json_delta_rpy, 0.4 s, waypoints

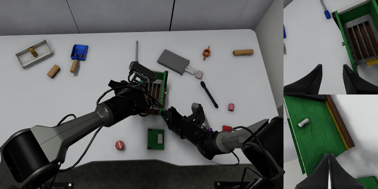R 278 -76 62, 68 53 -51, -40 -31 -86, 0. L 325 45 149, 47 8 -88, -41 -86 -30, 35. Camera 9 2 853, 40 0 -92, -1 -100 -1

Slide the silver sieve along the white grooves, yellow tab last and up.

{"right": {"position": {"x": -4.3, "y": 2.3, "z": -0.2}, "rotation": {"roll": 0.0, "pitch": 0.0, "yaw": 0.8}}, "left": {"position": {"x": 27.6, "y": -26.1, "z": -13.7}, "rotation": {"roll": -9.6, "pitch": -0.5, "yaw": 18.6}}}
